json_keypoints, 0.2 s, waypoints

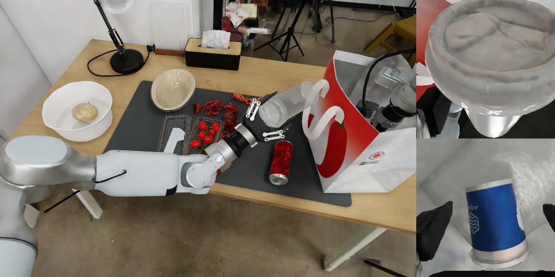R 666 -363 109, 2 15 -99, 90 -43 -4, 88. L 654 -126 244, 68 -67 31, 49 73 48, 75. Camera 136 -28 753, 58 12 -80, 20 -98 0
{"right": {"points": [663.0, -381.2, 227.9, 617.3, -340.2, 111.5, 714.7, -386.1, 107.0]}, "left": {"points": [572.6, -46.4, 206.9, 677.2, -92.1, 267.0, 630.3, -160.8, 221.7]}}

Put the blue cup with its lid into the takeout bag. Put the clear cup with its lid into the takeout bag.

{"right": {"points": [668.4, -384.1, 264.2, 629.7, -337.4, 147.5, 725.2, -387.1, 145.7]}, "left": {"points": [572.5, -45.7, 206.4, 677.0, -91.5, 265.7, 631.4, -158.9, 222.1]}}
